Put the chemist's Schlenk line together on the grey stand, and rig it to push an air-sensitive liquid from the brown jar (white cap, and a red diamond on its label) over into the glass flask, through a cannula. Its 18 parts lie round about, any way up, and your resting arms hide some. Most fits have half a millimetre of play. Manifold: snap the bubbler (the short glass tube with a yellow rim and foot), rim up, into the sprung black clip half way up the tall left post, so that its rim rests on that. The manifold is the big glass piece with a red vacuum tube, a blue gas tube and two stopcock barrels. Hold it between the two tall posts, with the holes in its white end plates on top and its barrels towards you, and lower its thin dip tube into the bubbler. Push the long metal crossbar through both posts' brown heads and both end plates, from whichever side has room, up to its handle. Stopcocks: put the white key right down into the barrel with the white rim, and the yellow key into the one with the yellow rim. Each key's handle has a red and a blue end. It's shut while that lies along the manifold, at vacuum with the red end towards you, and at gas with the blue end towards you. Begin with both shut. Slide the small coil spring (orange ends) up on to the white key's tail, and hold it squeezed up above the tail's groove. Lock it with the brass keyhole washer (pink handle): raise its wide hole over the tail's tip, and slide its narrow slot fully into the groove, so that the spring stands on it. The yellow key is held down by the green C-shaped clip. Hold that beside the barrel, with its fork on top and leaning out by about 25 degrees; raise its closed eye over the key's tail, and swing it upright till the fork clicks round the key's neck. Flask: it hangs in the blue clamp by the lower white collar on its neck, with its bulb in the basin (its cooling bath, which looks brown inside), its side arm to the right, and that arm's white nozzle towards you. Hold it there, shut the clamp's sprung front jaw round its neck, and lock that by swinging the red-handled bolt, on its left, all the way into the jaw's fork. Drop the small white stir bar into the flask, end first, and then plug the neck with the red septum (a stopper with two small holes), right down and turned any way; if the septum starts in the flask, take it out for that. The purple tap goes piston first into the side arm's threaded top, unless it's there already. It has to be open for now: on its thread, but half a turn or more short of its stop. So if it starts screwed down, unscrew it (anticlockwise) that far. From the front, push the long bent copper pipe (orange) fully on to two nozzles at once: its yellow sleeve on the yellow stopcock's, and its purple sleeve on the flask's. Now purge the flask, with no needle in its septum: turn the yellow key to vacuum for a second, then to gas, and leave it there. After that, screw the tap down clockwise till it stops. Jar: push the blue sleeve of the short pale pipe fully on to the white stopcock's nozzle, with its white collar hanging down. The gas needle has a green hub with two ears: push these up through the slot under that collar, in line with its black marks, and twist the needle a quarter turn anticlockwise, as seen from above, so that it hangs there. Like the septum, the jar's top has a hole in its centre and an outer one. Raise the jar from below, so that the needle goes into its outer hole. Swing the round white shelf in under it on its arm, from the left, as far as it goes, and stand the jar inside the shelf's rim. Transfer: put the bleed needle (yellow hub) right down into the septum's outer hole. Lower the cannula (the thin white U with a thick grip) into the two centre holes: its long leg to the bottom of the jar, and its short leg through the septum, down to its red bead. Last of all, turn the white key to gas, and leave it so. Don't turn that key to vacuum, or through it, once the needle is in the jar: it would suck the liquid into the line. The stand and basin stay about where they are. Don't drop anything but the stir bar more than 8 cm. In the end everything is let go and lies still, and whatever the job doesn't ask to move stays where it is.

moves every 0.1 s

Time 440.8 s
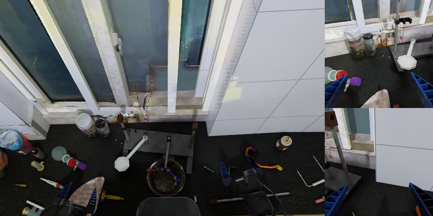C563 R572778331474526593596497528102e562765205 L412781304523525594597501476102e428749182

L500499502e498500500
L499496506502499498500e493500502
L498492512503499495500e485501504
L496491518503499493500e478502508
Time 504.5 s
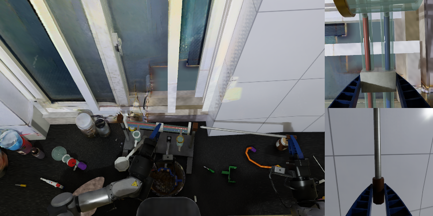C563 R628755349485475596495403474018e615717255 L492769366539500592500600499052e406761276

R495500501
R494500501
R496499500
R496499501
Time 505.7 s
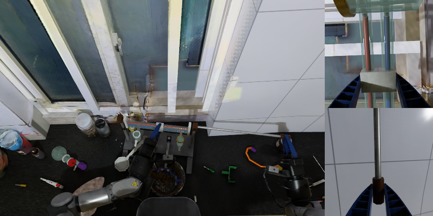C563 R622756349485475596496403474018e616716256 L492769366539500592500600500052e405761276

R495499501
R494499501
R496500501
R496500501
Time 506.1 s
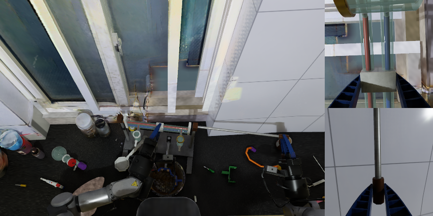C563 R620756349485475596495403474018e616715256 L492769366539500592500600500052e405761276

R495499501
R495500501
R497499501
R496499501
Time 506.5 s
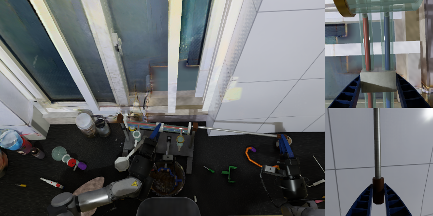C563 R619756350485475596496403474018e616715256 L492769366539500592500600500052e405761276

R495499501
R494499501
R496499501
R496499501
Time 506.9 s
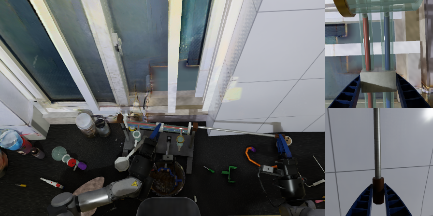C563 R617756350485475596495403474018e616714256 L492769366539500592500600500052e405761276

R495499501
R495500502
R496499501
R496499501
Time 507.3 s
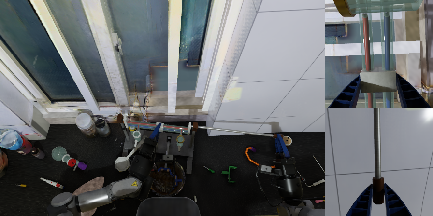C563 R615756350485475596495403474018e616714256 L492769366539500592500600500052e405761276

R495500501
R495499501
R496499501
R498499501
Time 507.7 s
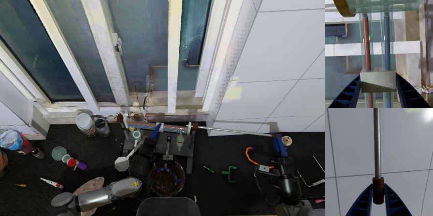C563 R613756350485475596496403474018e616714256 L492769366539500592500600500052e405761276

hold
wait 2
R490500502
R479500504
R474500504
